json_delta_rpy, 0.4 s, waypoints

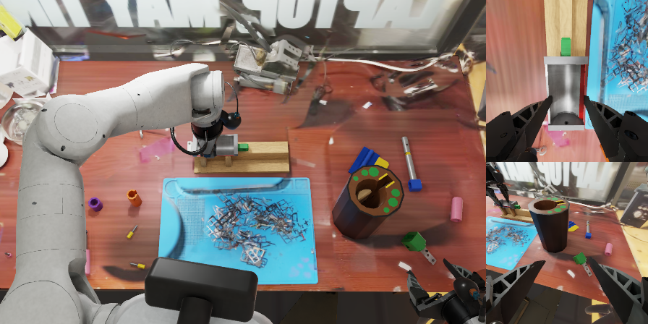R 253 -412 174, 74 29 -61, 39 -92 2, 82. L 501 109 82, 0 -2 -100, -98 -19 0, 59. Camera 0 -62 1121, 41 7 -91, 17 -98 0

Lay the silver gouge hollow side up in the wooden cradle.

{"left": {"position": {"x": 0.2, "y": -0.2, "z": -0.5}, "rotation": {"roll": -0.2, "pitch": -0.1, "yaw": -0.1}, "grip": 0.88}}
